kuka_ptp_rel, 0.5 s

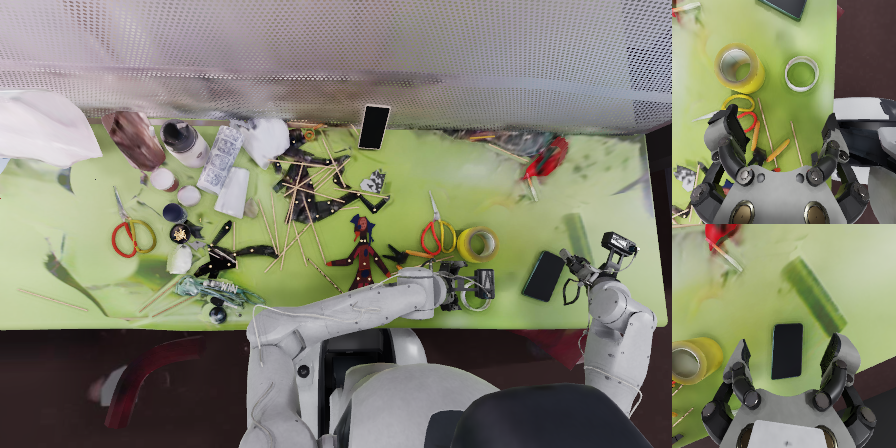R joints -112 -53 126 -116 -47 19 66, 322 -542 131, 51 -27 -82, -46 -89 0, 104. L joints 49 -83 -22 -100 57 -17 -59, 258 -193 139, 4 -68 -73, -100 0 -5, 106. Camera 294 195 1110, 13 -7 -99, -1 -100 7

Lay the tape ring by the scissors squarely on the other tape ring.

R: GRIP(103.3)
L: PTP_REL {A1 -0.04, A2 0.05, A3 -0.04, A4 -0.03, A5 -0.08, A6 -0.04, A7 -0.03}
L: GRIP(106.3)
